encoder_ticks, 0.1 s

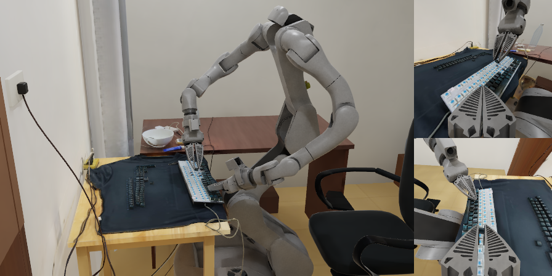R joints -34 -54 -69 -111 15 -30 47, 363 -5 84, -6 57 -82, 100 10 0, 14. L joints 114 20 -5 -99 -1 -12 -39, 313 136 43, 62 -63 -47, -71 -71 0, 0. Camera 508 1782 874, -10 -93 -34, -99 11 0
1661,1435,1260,780,2219,1709,2583,14,3343,2275,1990,917,2034,1906,1610,0

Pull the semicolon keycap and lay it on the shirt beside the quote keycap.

1684,1486,1258,876,2211,1748,2594,0,3344,2275,1990,917,2034,1906,1610,0
